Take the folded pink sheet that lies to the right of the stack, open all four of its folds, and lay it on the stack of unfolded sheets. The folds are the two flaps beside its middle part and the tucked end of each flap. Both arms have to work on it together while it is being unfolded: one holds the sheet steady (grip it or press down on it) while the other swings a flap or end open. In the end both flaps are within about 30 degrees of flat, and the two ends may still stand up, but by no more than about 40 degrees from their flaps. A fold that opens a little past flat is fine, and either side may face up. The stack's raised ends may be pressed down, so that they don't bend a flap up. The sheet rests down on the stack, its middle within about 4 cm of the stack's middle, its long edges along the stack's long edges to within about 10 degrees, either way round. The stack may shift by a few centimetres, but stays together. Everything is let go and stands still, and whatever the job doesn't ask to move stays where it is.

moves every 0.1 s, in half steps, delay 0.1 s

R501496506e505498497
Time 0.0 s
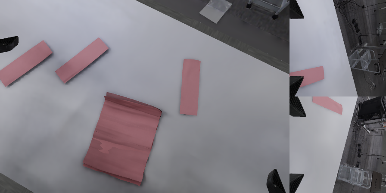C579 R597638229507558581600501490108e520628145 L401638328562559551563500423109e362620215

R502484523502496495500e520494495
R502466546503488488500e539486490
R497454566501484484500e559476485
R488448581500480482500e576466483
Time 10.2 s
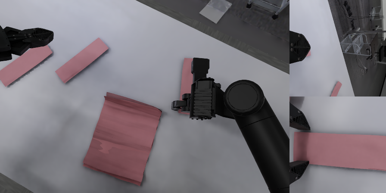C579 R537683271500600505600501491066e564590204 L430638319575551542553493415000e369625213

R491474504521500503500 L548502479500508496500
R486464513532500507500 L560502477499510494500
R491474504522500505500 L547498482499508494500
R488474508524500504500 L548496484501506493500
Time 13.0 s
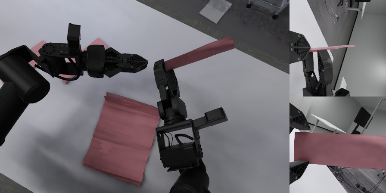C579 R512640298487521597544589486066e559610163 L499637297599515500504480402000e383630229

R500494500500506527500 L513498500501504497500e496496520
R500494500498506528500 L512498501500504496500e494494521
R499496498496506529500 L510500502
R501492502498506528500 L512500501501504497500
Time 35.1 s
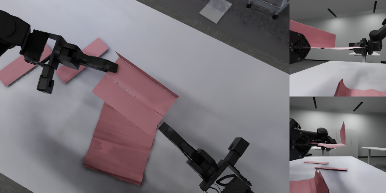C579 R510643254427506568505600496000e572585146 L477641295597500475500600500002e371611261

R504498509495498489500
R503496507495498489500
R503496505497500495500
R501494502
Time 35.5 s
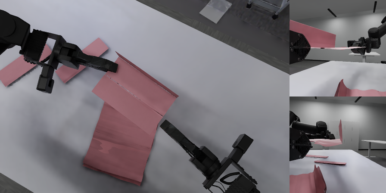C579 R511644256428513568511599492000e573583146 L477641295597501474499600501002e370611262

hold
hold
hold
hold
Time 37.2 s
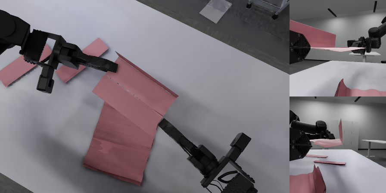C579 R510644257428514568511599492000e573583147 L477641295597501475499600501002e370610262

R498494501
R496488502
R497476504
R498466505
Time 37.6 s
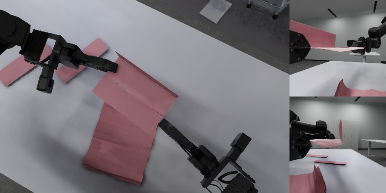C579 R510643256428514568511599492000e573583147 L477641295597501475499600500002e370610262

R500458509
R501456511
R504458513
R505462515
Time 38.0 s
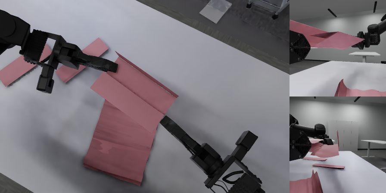C579 R510636258428514568511599492000e574579146 L477641295597501475499600500002e370610262

R512476503
R519488489
R519514498504500505518
R516538515507502510518
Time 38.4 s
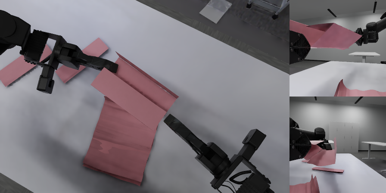C579 R513632259428512568510599493001e574578147 L477641294597500474500600500002e370611262

R509548522508502516516
R509546522510500515506
R490528525506500508500
R469510528
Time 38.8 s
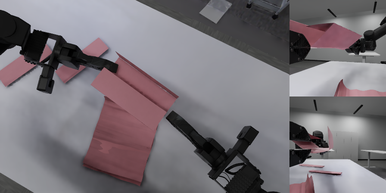C579 R514641262427502568501600499017e572589150 L477641294597500474500600500002e370611262

R461498506
R460496482
R460502455
R459502442
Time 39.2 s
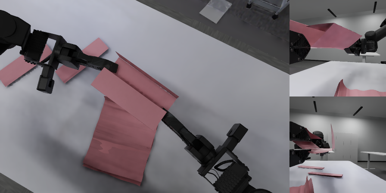C579 R508640262428500569501600501017e570591150 L477641295597500474500600500002e370611262

R457502434
R455500435
R462504445
R468504453
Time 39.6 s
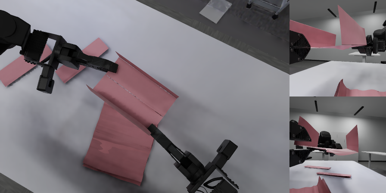C579 R499640250427500569501600501017e571585144 L477641295597501474500600500002e370611262

R483506466498500501491
R491504473498500501491
R520504477498500501493
R542502477
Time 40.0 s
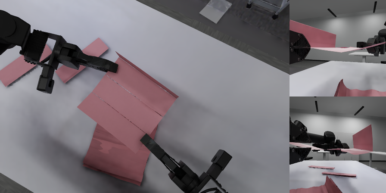C579 R497640245427500569500600500009e571582142 L477641295597501474499600500002e370611262

R555506502499500498506
R551504527499500498507
R549498552502500499513
R548496561502502499510
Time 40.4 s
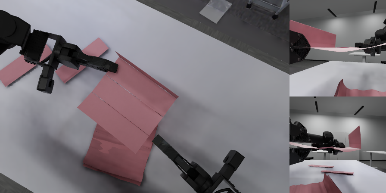C579 R507641247427501568500600499015e572581144 L477641295597501474499600500002e370611262

R540494554502502499507
R533494555502500499507
R533496564502500499505
R527494556
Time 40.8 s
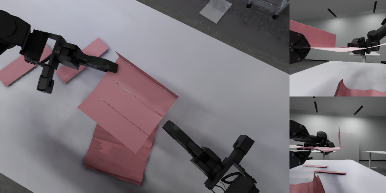C579 R513641257427501568500600499023e572587148 L477641295597501474499600500002e370611262

R508496558
R494498565
R506494573
R525496570
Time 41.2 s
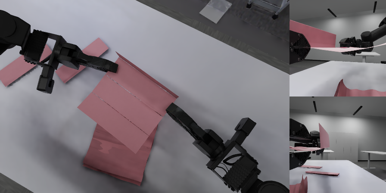C579 R515641269427500568500600500025e570593155 L477641295597501474499600500002e370611262

R523496547
R520502537499502498490
R523510533497500499490
R519506526500500500493
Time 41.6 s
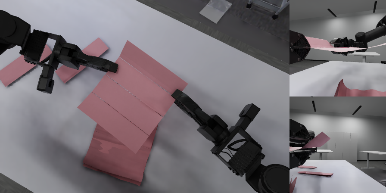C579 R519641278427501568501600499021e569597163 L477641295597501474499600500002e370611262

R516504515502500499491
R517508507500500500493
R521506498500502500495
R522502490
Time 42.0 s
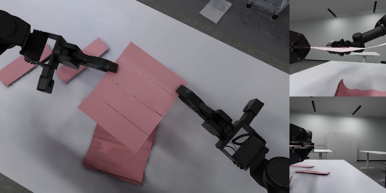C579 R522642281427500568500600500011e569598167 L477641295597501474499600500002e370611262

R519504484
R514504487
R512506497495500494489
R511506504493500490489
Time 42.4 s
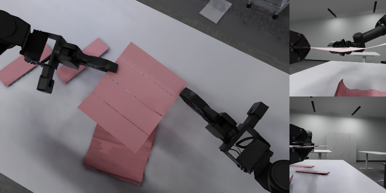C579 R525643279427501569501600499008e569597166 L477641295597501474499600500002e370611262

R510498506493500490494
R508498507493500490500
R508498507495500489500
R506498508495498489500
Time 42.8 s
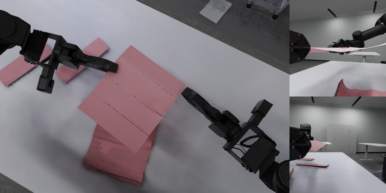C579 R527644280428511568508599494000e571595166 L477641295597501474499600500002e370611262

R505496506497500495500
R504494505
hold
hold
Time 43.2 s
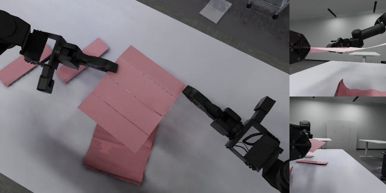C579 R527643281428514568512599492000e571594166 L477641295597501474499600500002e370611262

hold
R502506499
R502510499
R502512499
R499512498
R499512498
R496508502
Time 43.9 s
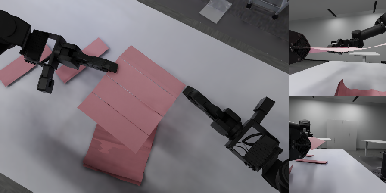C579 R528645281428514568512599492000e571595166 L477641295597501474499600500002e370611262

R493504503
R493504503
R491502504
R489502505
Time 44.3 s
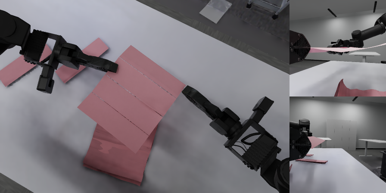C579 R527646281428514568512599492000e571595167 L477641295597501475499600501002e370610262

R500500500
R500500500
hold
hold
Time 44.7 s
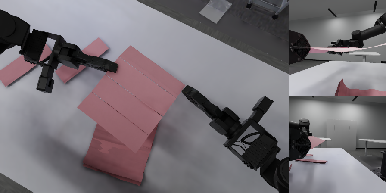C579 R527646281428514568512599492000e570595167 L477641295597501475499600501002e370610262

hold
R497494504
R498488505
R498476505
R498466505
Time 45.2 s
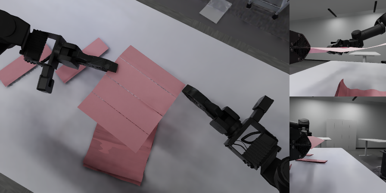C579 R528645282429515568512599491000e571595167 L477641295597501475499600501002e370610262

R495458503
R493456499
R488456493
R486458489
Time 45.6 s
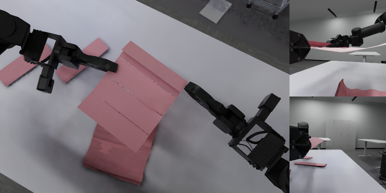C579 R528638282429515569512599491000e572592165 L477641295597501475499600501002e370610262

R497476484
R511492481
R495514467503500505518
R476528454507502510518
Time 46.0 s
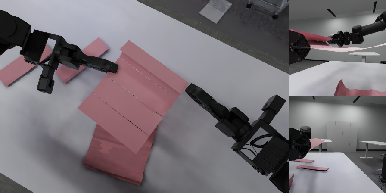C579 R528634279428512568511599493001e573590162 L477641294597501474500600500002e370611262

R469530459504500509516
R467532460504498509506
R465530455509498514500
R468530462503498512500
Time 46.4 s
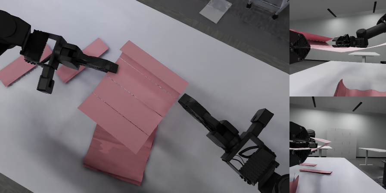C579 R522638272427503569504600500017e572591158 L477641294597501474500600500002e370611262

R469518495
R467502523
R480498536
R503496543
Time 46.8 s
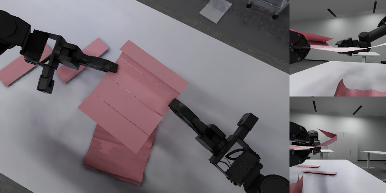C579 R516641271427501568500600500017e570595158 L477641294597501474500600500002e370611262

R526496550500502500505
R534494552500502500505
R538494555
R539494557
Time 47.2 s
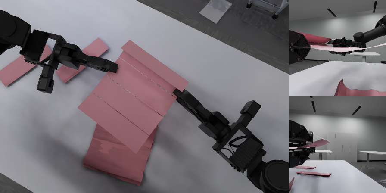C579 R520641280427500568500600499021e569598166 L477641295597501474499600500002e370611262

R535496550502500499494
R530498543502500499494
R525500528501500497488
R521500516500502500491
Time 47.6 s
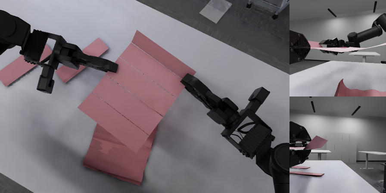C579 R526641289427500568500600500016e568599175 L477641295597501474499600501002e370611262

R528500489500502500494
R530502470
R524504473
R534480470
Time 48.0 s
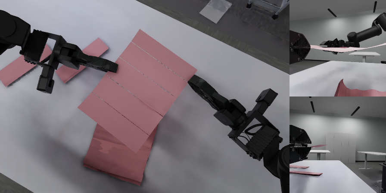C579 R531640287427500569501600500008e569597175 L477641295597501474499600501002e370611262

R550456460
R543468475
R514486493
R497496499
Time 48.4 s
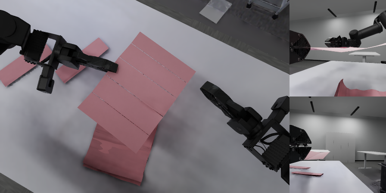C579 R538635282428501569501600500008e572593171 L477641295597501474499600501002e370611262

hold
hold
hold
hold
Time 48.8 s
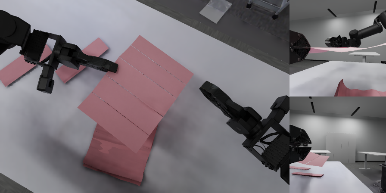C579 R538635282427500569501600500008e572593171 L477641295597501474499600500002e370611262

hold
hold
hold
hold
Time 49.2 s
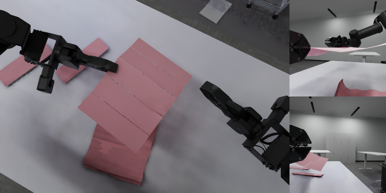C579 R538635282427500569501600500008e572593171 L477641295597501474499600500002e370611262

hold
hold
hold
hold
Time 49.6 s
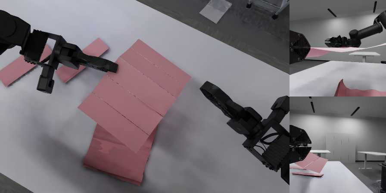C579 R538635282427500569501600500008e572593171 L477641295597501474499600500002e368610260

L490504474501496502499
L478510446502492504499
L470516430500492504499
L470518428500492504499
L470518430501492506499
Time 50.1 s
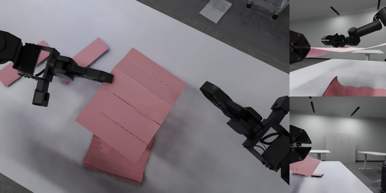C579 R538635282427500569501600500008e572593171 L473643285598503480497600502002e360610252

L475516439500492504499
L475516439502492504499
L473522435503490505499
L478518446500492504499
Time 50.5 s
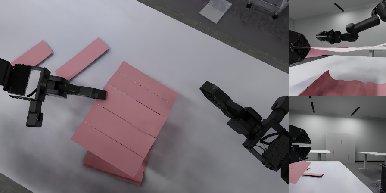C579 R538635282427500569501600500008e572593171 L467647272599507487493600503002e349605238

L479522448500490504499
L476526447503488505499
L483518455500492504499
L485520460502492504499
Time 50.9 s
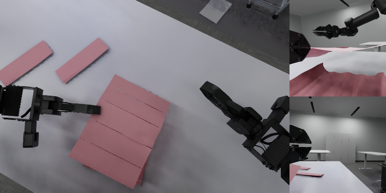C579 R538635282427500569501600500008e572593171 L463651263599511493490599504002e344602228

L483528460504488505499
L482538449500486504499
L483538455501486506499
L490544474502492504499
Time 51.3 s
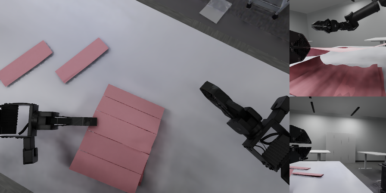C579 R538635282427500569501600500008e572593171 L460657255599514501485599505002e342600218

L497542490
L502540504
L504520505
L504516503501498502499
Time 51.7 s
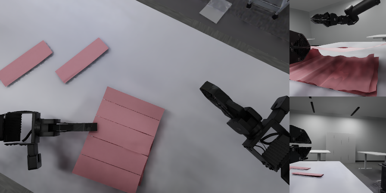C579 R538635282427500569501600500008e572593171 L459665253599516503484599505002e343602214

L504518503
L501520502
L502514504
L504512503
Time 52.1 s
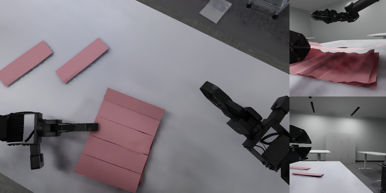C579 R538635282427500569501600500008e572593171 L459669253599517504483598505002e345604214

L504510503
L504508503
L502508504
L503510501
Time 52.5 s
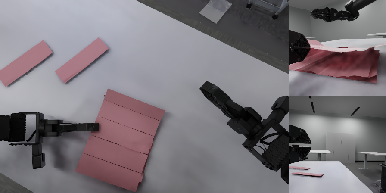C579 R538635282427500569501600500008e572593171 L459671253599517504483598505002e346605214

L503506501
Le499500507
L502498504
hold
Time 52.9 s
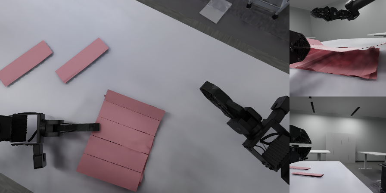C579 R538635282427500569501600500008e572593171 L459672253599517504483598505002e346605215

L502498504
L502498504
hold
hold
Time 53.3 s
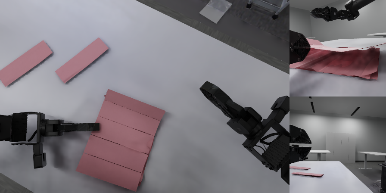C579 R538635282427500569501600500008e572593171 L459672253599517504483598505002e346605215

hold
L502494499504500513514
L504490498509500527509
L501488497511502532513
L498494496512502534507
